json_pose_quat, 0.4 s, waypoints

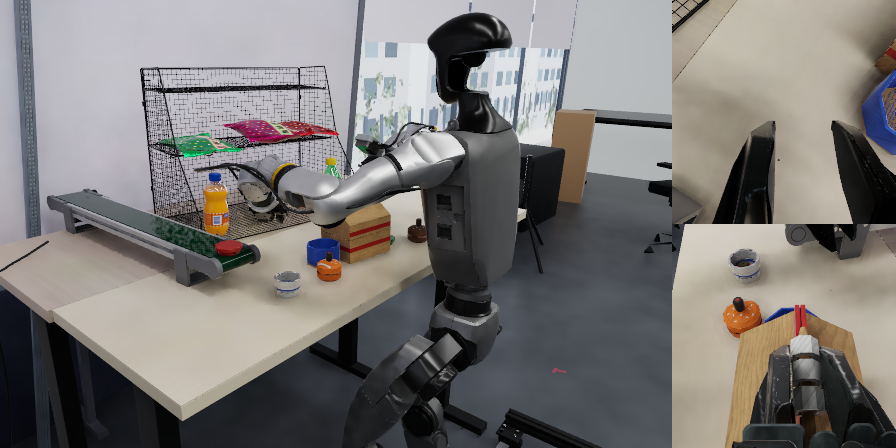R 258 4 149, 15 85 -51, 98 -19 -4, 14. L 345 170 103, 35 -62 -70, -87 -49 -1, 28. Camera -401 902 443, 59 -75 -32, -78 -62 1
{"right": {"position": [0.258, 0.004, 0.149], "rotation": [0.327, -0.677, -0.544, -0.373], "gripper": 0.014}, "left": {"position": [0.345, 0.170, 0.103], "rotation": [0.192, 0.797, -0.466, 0.334], "gripper": 0.028}}

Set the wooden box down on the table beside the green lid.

{"right": {"position": [0.260, 0.007, 0.147], "rotation": [0.331, -0.663, -0.550, -0.385], "gripper": 0.000}, "left": {"rotation": [0.191, 0.797, -0.465, 0.335], "gripper": 0.029}}
